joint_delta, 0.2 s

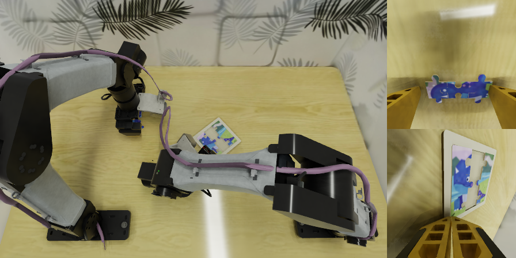R joints 77 130 89 -72 34 40, 166 -8 15, 47 -44 -76, 52 -56 64, 0. L joints -17 107 64 -46 0 73, 305 219 14, 1 0 -100, -100 0 -1, 90. Camera 9 53 633, 37 -1 -93, -1 -100 1

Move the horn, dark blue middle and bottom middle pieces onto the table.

L500475497501502500501
